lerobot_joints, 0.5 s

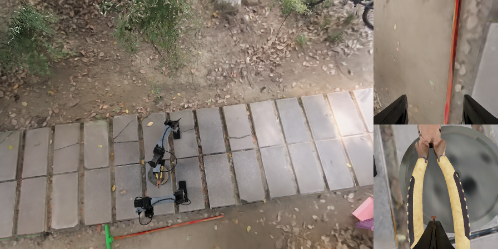R joints 61 95 92 -55 -9 -14, 180 68 235, 12 53 -84, 98 -21 0, 2. L joints 2 90 91 -84 -43 0, 285 431 239, 7 68 -73, 10 -73 -67, 51. Camera -56 144 1891, -3 -26 -97, -99 13 0
{"right_j1.pos": 61.1, "right_j2.pos": 94.9, "right_j3.pos": 91.8, "right_j4.pos": -54.8, "right_j5.pos": -9.1, "right_j6.pos": -14.1, "right_grip.pos": 2, "left_j1.pos": 1.5, "left_j2.pos": 90.3, "left_j3.pos": 91.5, "left_j4.pos": -84.2, "left_j5.pos": -42.5, "left_j6.pos": 0.1, "left_grip.pos": 52}

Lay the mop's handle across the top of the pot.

{"right_j1.pos": 62.1, "right_j2.pos": 106.5, "right_j3.pos": 102.2, "right_j4.pos": -59.6, "right_j5.pos": -8.4, "right_j6.pos": -16.5, "right_grip.pos": 0, "left_j1.pos": 15.8, "left_j2.pos": 90.4, "left_j3.pos": 79.2, "left_j4.pos": -60.9, "left_j5.pos": -29.2, "left_j6.pos": 17.9, "left_grip.pos": 51}
